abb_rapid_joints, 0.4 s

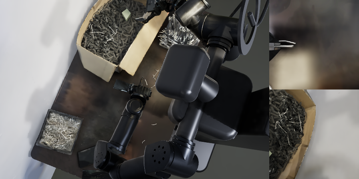R joints 22 -8 -24 -153 13 72 51, 355 -325 266, 79 23 -58, 26 -97 -2, 107. L joints -39 30 -97 -110 125 -1 77, 196 15 23, 0 0 -100, 3 -100 0, 2. Camera 151 194 1356, 6 -15 -99, -93 -38 0
T_ROB_R: MoveAbsJ [22.2,-8.3,-23.7,-153.0,13.2,72.5,50.7], vmax, fine, tool0;
T_ROB_R: g_MoveTo 106.6;
T_ROB_L: MoveAbsJ [-38.9,30.4,-97.1,-109.7,125.4,-0.9,77.5], vmax, fine, tool0;
T_ROB_L: g_MoveTo 2.2;

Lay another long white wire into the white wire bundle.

T_ROB_L: MoveAbsJ [-40.6,29.8,-99.1,-109.2,126.1,-1.5,76.7], vmax, fine, tool0;
T_ROB_L: g_MoveTo 0.5;
